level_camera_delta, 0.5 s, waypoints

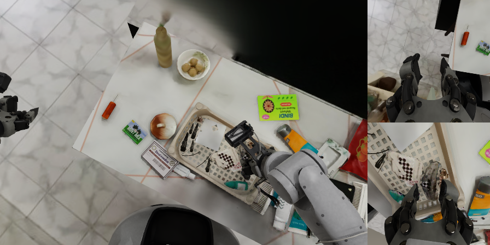R 188 856 85, -19 95 25, 80 0 59, 46. L -396 726 191, 14 82 56, 97 0 -24, 40. Camera 888, 0 98 21, 100 0 0

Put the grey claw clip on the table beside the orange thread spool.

R503505501500500499499 L500500500500500500501
